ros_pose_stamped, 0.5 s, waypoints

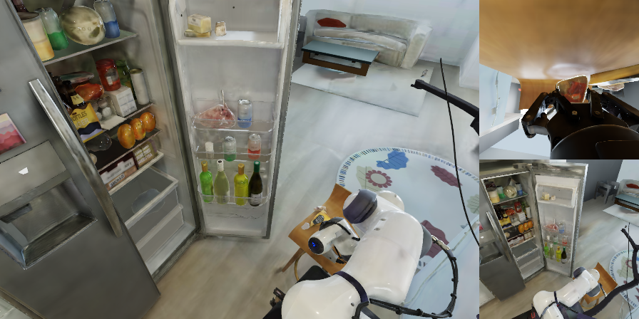R 249 -654 633, 5 -84 -54, 100 7 -2, 60. Camera 33 238 1756, 55 -51 -66, -68 -74 0
pose: {position: {x: 0.2493, y: -0.6543, z: 0.6335}, orientation: {x: 0.595, y: 0.644, z: -0.335, w: 0.345}}
gripper: {position: 0.0596}

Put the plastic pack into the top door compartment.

pose: {position: {x: 0.2465, y: -0.6491, z: 0.6673}, orientation: {x: 0.600, y: 0.642, z: -0.335, w: 0.339}}
gripper: {position: 0.0201}
